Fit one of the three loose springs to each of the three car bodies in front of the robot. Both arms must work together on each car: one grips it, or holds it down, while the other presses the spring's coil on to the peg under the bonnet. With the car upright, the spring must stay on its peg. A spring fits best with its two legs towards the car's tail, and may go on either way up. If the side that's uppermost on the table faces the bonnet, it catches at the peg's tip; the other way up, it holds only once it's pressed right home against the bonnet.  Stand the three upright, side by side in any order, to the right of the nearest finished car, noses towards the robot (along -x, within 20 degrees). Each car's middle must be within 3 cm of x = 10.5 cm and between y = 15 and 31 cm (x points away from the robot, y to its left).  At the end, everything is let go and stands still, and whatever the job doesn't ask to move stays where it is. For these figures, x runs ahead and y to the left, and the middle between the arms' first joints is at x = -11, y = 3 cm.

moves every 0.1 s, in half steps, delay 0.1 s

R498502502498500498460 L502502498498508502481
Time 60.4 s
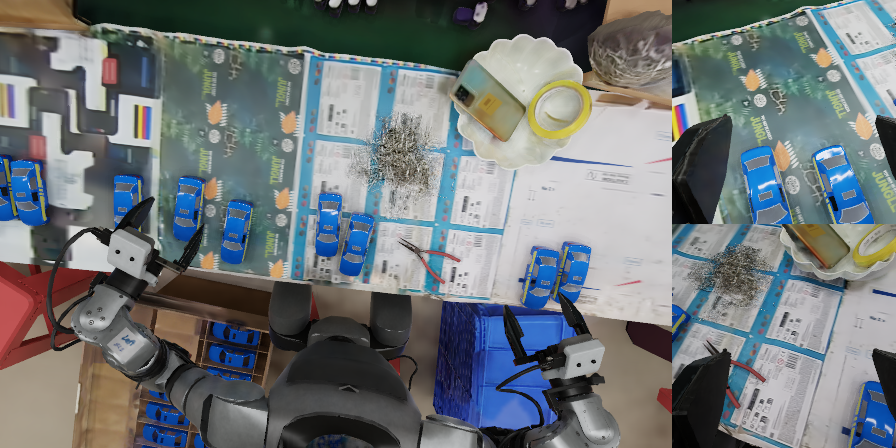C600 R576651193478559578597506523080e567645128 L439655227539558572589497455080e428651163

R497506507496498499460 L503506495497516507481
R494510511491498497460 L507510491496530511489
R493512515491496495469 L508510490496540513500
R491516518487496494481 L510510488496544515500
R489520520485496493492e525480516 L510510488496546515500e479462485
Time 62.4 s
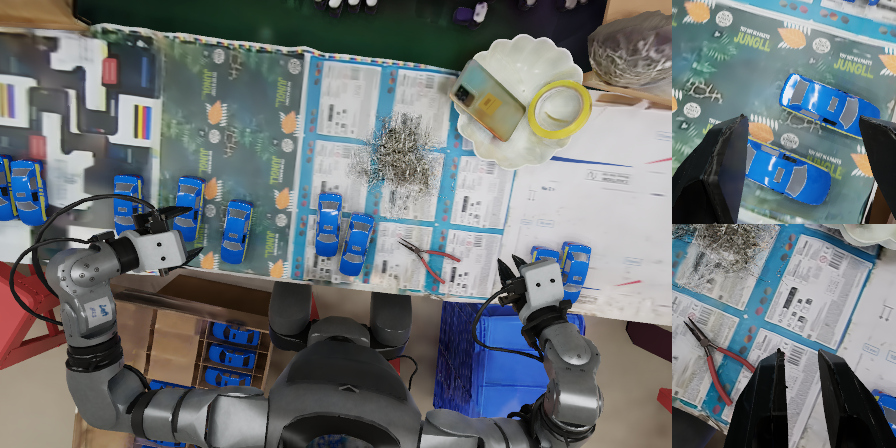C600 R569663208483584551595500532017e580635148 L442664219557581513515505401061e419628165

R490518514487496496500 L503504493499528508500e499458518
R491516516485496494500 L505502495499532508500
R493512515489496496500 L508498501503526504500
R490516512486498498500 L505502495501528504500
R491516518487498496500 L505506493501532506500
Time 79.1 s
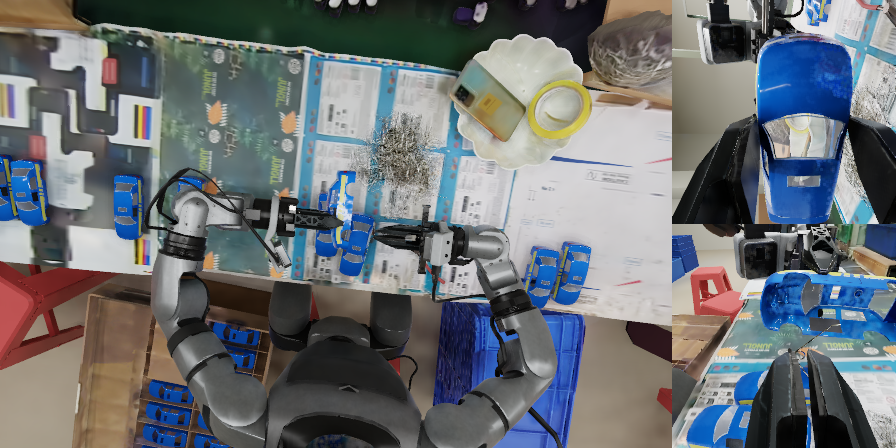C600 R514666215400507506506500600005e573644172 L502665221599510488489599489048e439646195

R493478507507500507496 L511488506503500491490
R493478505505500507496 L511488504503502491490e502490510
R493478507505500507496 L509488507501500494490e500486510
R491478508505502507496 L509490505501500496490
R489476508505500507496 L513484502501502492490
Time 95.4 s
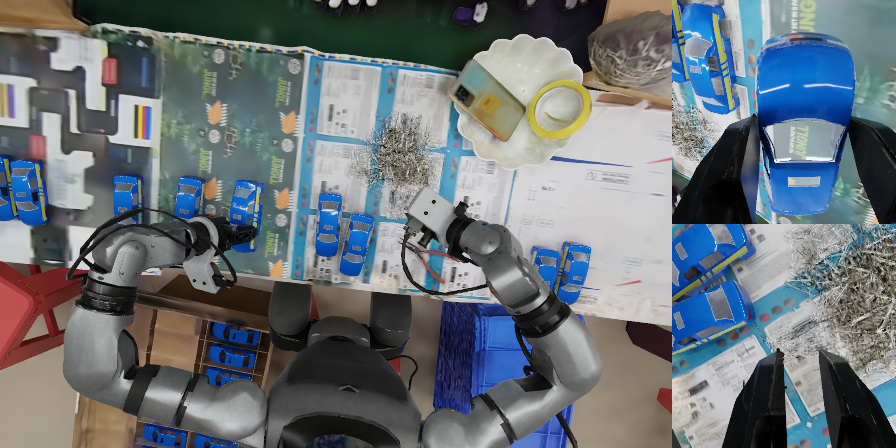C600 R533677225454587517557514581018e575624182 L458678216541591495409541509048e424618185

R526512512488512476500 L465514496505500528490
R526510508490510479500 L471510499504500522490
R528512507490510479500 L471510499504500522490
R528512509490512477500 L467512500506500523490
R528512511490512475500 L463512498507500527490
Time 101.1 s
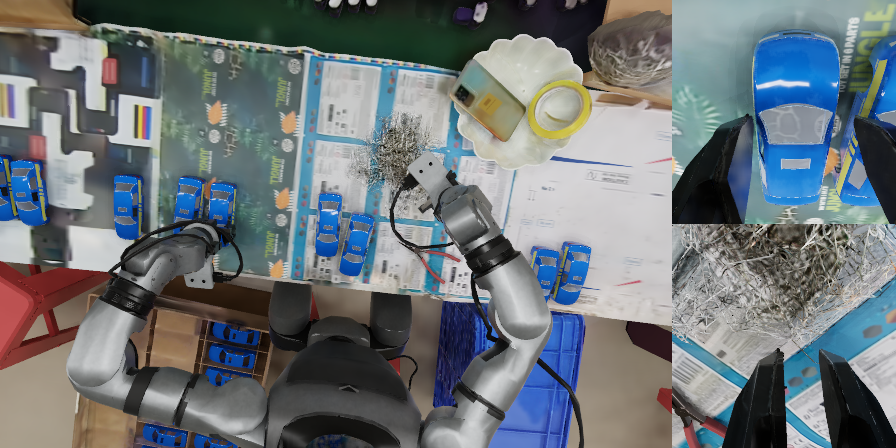C600 R547695229500600499577500564018e558625198 L441693214500600503401500511056e424620184

R502508498 L520470497
R502508498 L526468498
R502508498 L526468498
R499508496 L528468495
R501508496 L524470496
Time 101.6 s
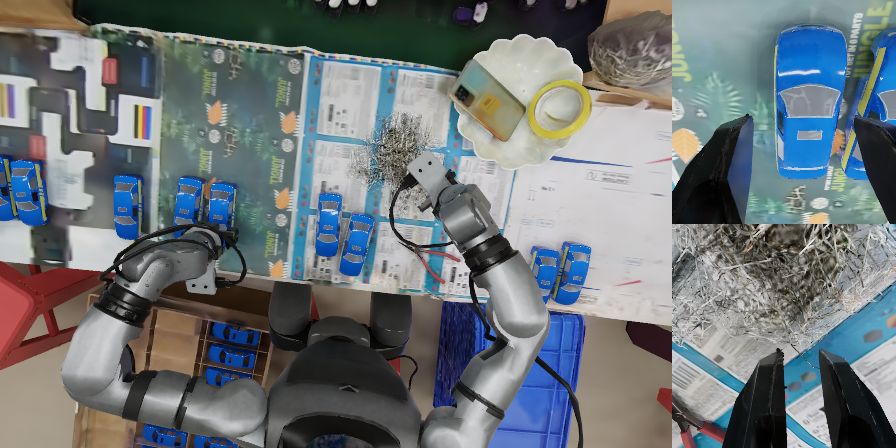C600 R547695229500600499577500564018e558626198 L445687213500600504401499511056e423618183

R499508496 L530480497
R502508498 L536488496498500498500
R502506498 L542494497
R501506496 L546494498
R499506496 L542496497497498496500
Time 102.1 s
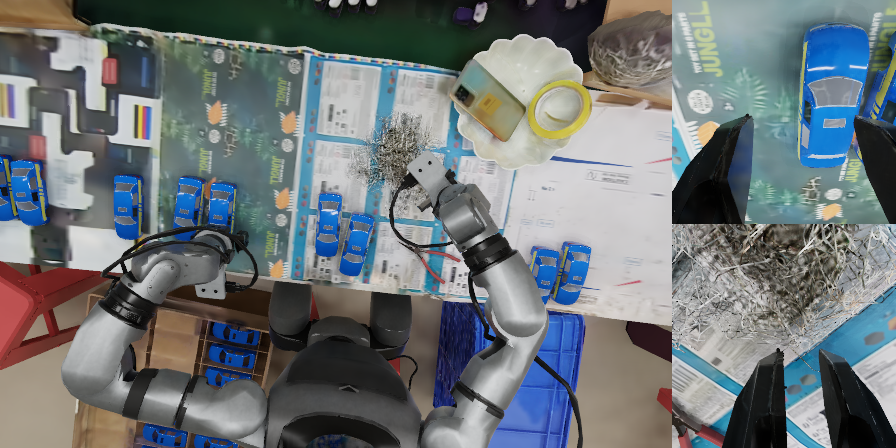C600 R547696229500600499577501564018e558626198 L451684213499600503401499512056e424618185

R499508496 L544496494
R500506498 L544496494
R502504498 L532496497
L532496497
R502504498 L534496496
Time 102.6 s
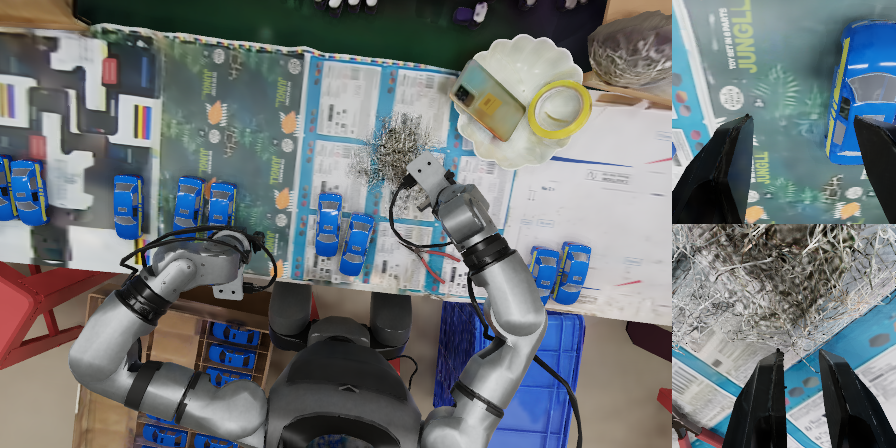C600 R547697229500600499577501564018e558627198 L457684213499600502401499511056e425620188

R500504498 L544496494
L542494495497498496500
R500502500 L542494495
R500504500 L540494495
L542496495
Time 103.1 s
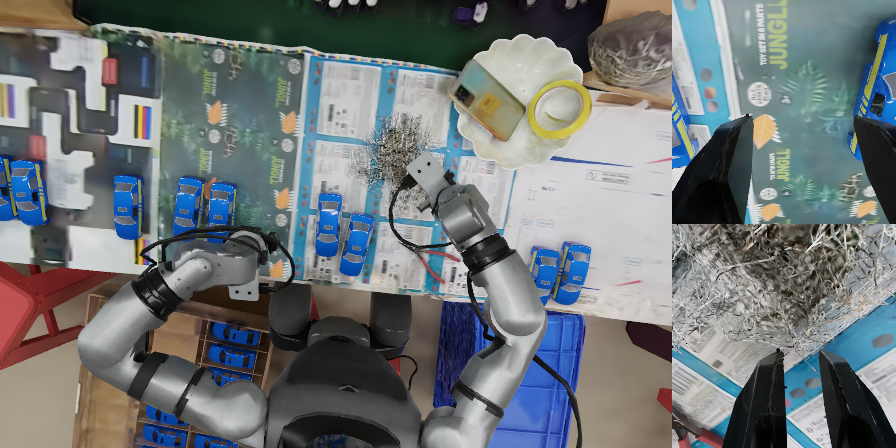C600 R547698229500600499577501564018e558627198 L464684212500600502401500510056e427622191

L530496495
L532496495
R500502500 L534494494498500498500
L542494495
R500504500 L540494495
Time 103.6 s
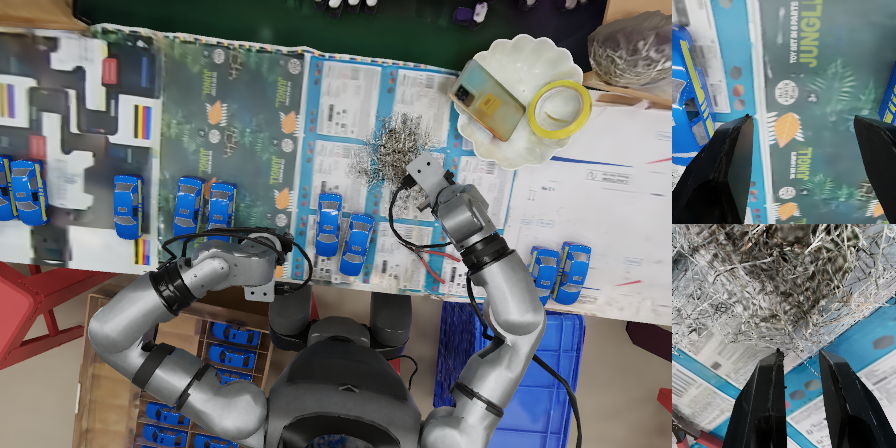C600 R547698229500600499577501564018e558627198 L471683212500600501401500510056e430625195

L539494493
L539494493498498498500
R502502500 L539494493
L530494495
R500502500 L530494495
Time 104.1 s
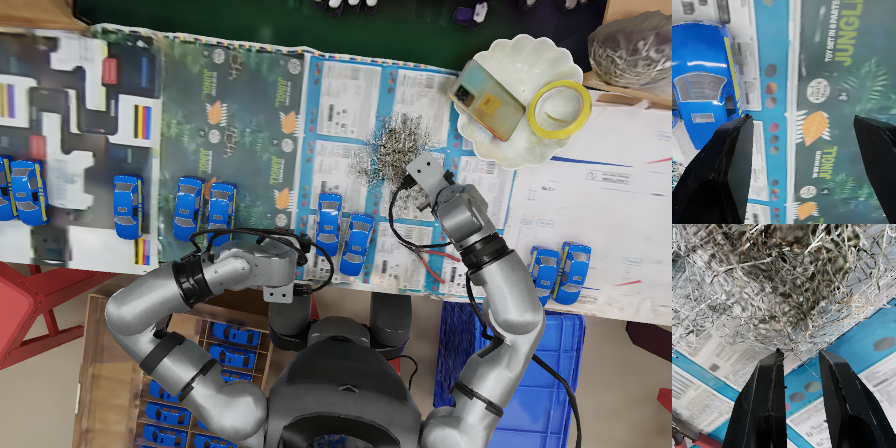C600 R547699229500600499577501564018e557628198 L478683211500600501400500509056e434627199

R500502500 L532494497
R500504500 L539494493498502498500
L534494496e526492522
L532496497e524486522
L526498496
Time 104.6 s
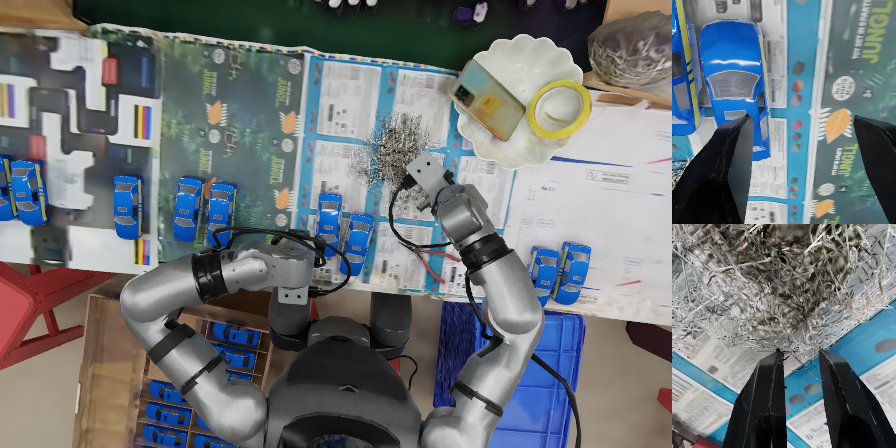C600 R547699229500600499577501564018e557628198 L483682212499600502400499509056e438628203

R500502498 L525502490
L525498494496498499500
L524494498
R498500500 L522494498e518484513
R498502500 L518498499e516480511
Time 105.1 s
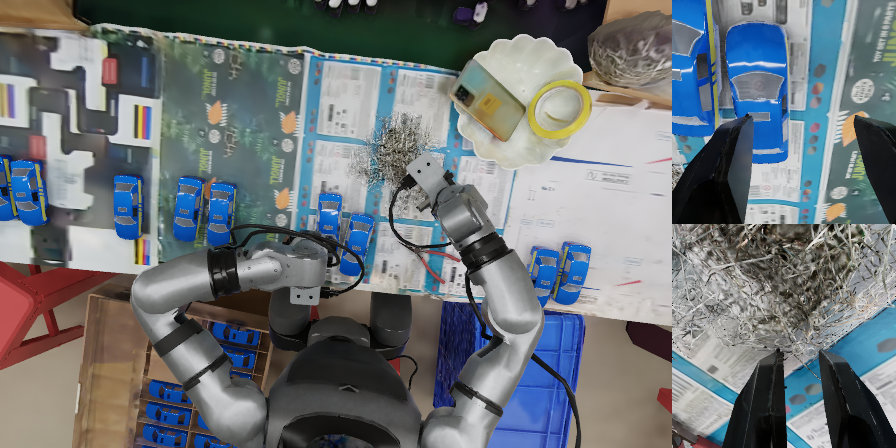C600 R547699228500600499577501564018e557628197 L487682211499600500400499508056e442628205

L515502495
L515506493
L516504497
L516502497
R500502500 L514502500
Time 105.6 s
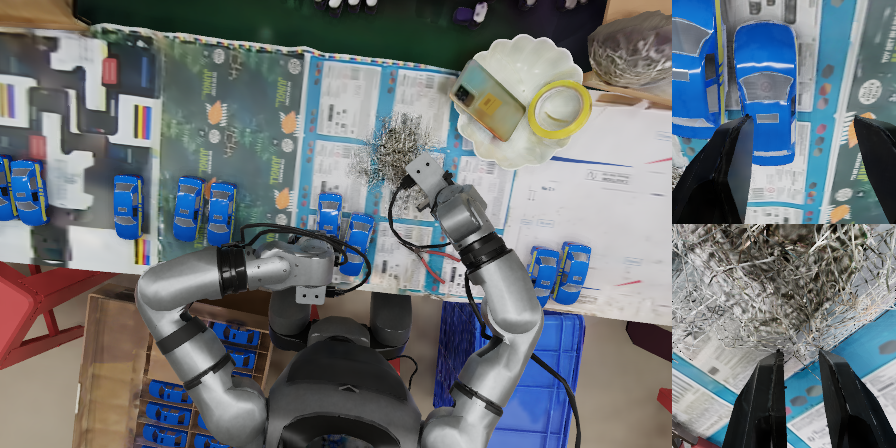C600 R547700228500600499577501564018e557628197 L490684210498600499400498508056e445626207

L514502500e512488508
L516504499e514488508
L514504498
R500502500 L513506494
L514502498
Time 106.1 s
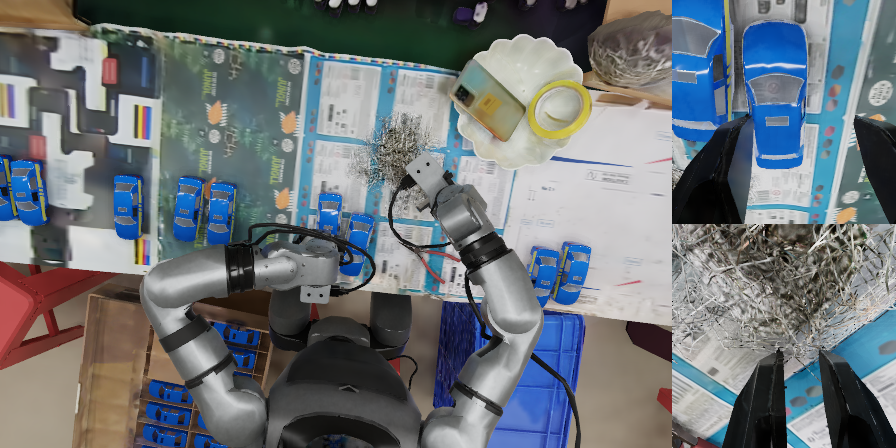C600 R547700229500600499577501564018e557628197 L491685210498600499400498508056e447626208

L516502497
L514502500
L510500500
L506498499
L506498499
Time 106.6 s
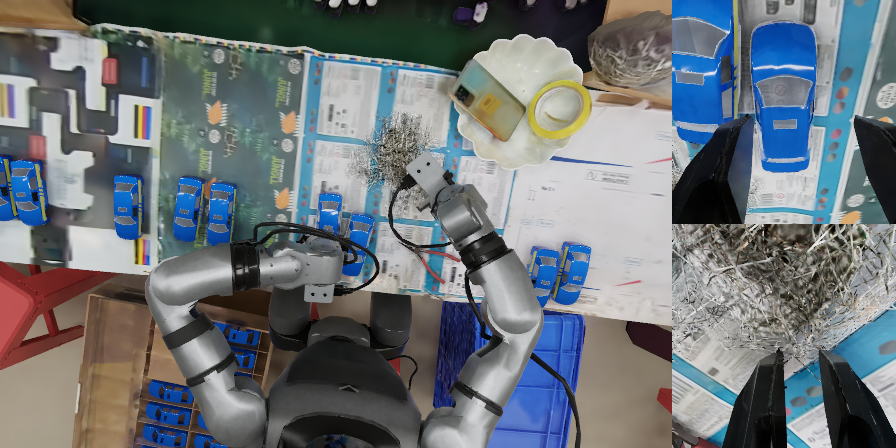C600 R547700229499600499577501564018e557628197 L492686210498600499400498508056e448626209

L506498499
L506498497
L506498499
L504498499
L504498499
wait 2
L504510499500498498500
L506522501
L506530501500494500500
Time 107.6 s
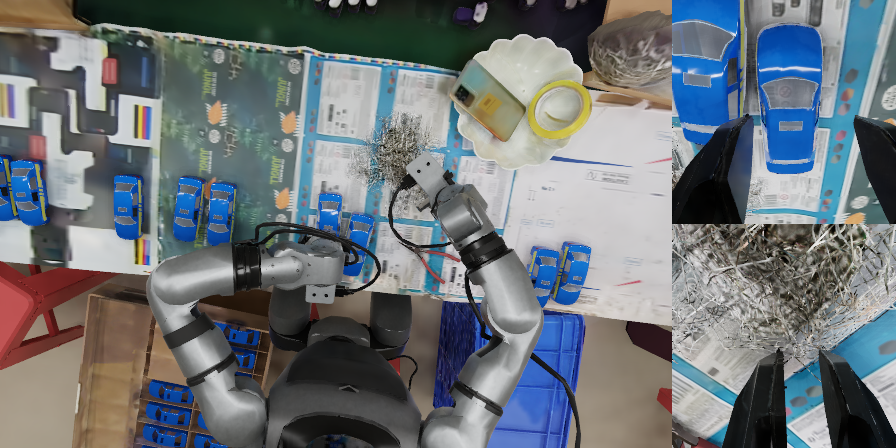C600 R547700229499600499577501564018e557628197 L494687209500600498400500508056e449627209

L501534504
L499536504
L496538503
L496526503
L496526503
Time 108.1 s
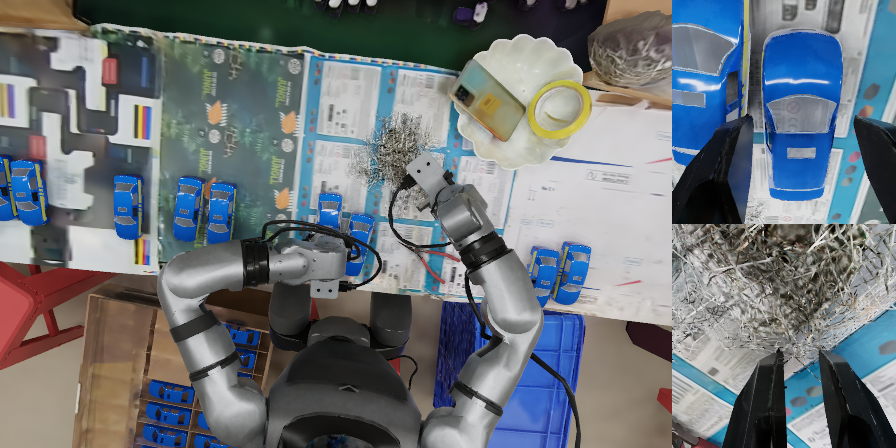C600 R547700229499600499577501564018e557628197 L494693209500600498400500506056e450631209

L496530503
L496526501
L496514501
L496506501
L496504501
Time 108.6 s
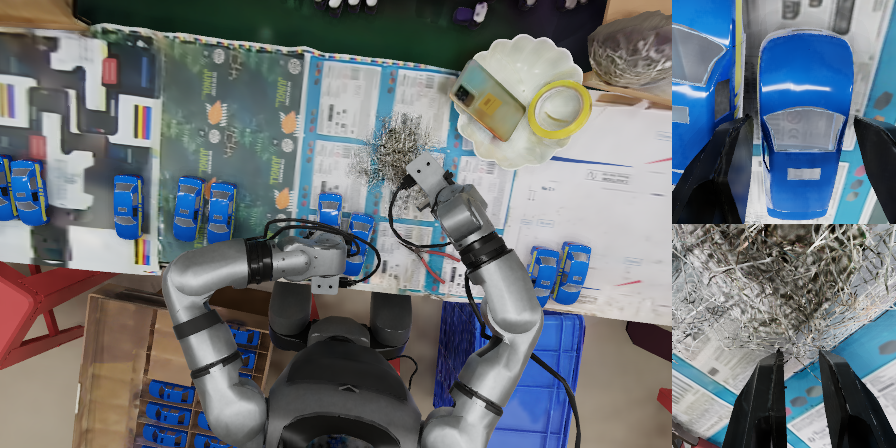C600 R547700229499600499577501564018e557628198 L495697210500600499400500506056e451633209

L496504499
R500504500500500498481 L496504499500498502460
R500504500500500498481 L498504500500498500460
R497502496498500500492 L498502500500500500460
R497502494 L498502500500500500460
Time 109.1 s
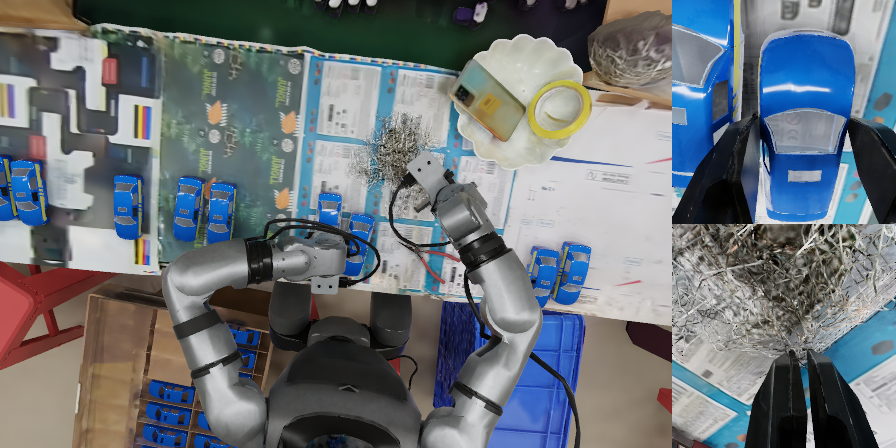C600 R547700229501600500577500563005e557628198 L494697210500600499400500505048e451632209

R497502496 L498502500500500500460
R497502496
R503502493 L498490500
R507500493 L498478500
R511500492 L498472500
R513500494 L504464499
R515498495 L504462499
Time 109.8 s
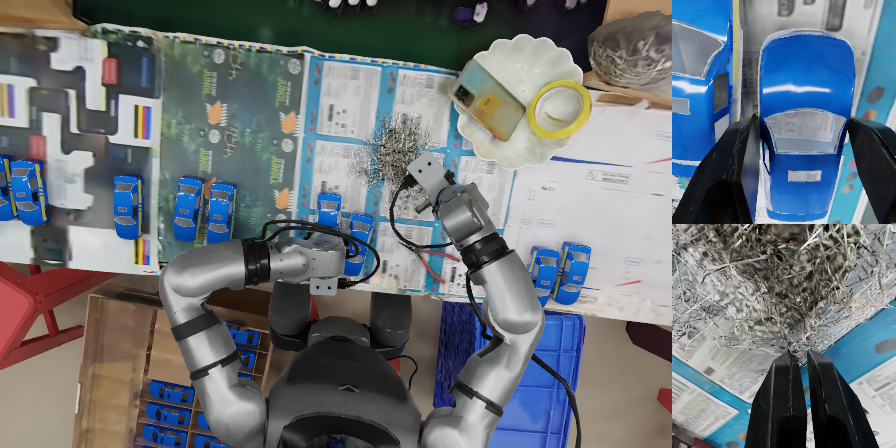C600 R547700229499600499577501564005e558628197 L494694210500600499400500506048e450631209

R515498495 L504460499
R515498495 L502460500497500496490
R514498498 L502460500
R514498500 L502468500
R516488499 L508466501498500486490
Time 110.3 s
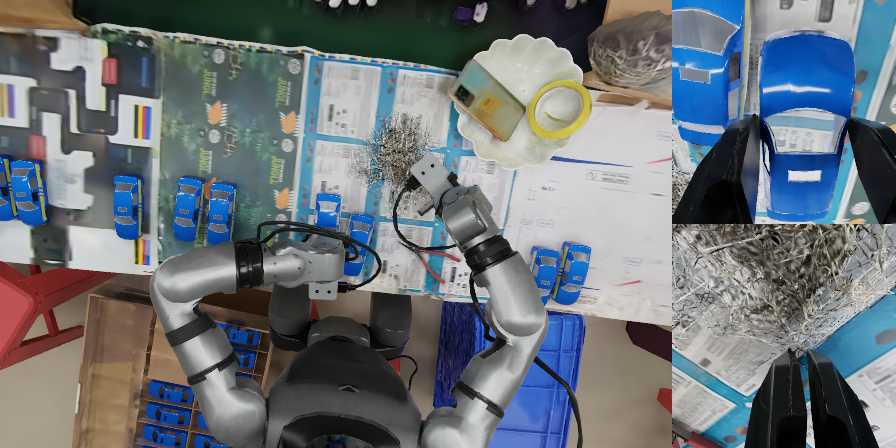C600 R549700228499600498577502564005e559628196 L494687210501600499400501505048e448627208

R518480499 L509462505496500474490
R514470498502500500496 L509466507497500472490
R504464501 L513476502498502478490
R500460502503498504496 L512484500497502482490
R496460503 L510488500497500484490
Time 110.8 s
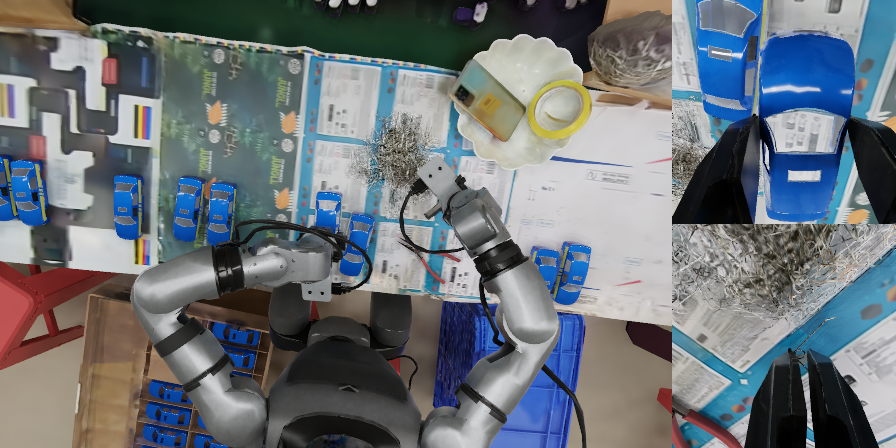C600 R551694227499600499576501565005e562624195 L495682212515599497401515504048e443625206

R498460502503500504496 L508490501495500485490
R496468501 L507490503498500486490
R488472500507496515496 L507488505497500480490
R477476496512492524496 L509484507496498474490
R477478498512492524496 L507484507496498476490
